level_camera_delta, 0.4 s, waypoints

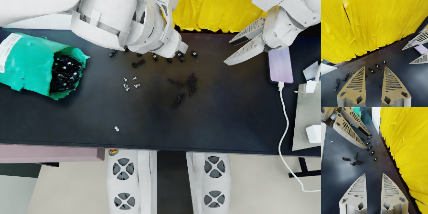R 197 473 352, -42 90 15, 33 0 94, 59. L 27 459 367, 27 83 49, 88 0 -48, 68. Camera 549, -1 93 37, 100 1 0

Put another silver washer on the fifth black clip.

done
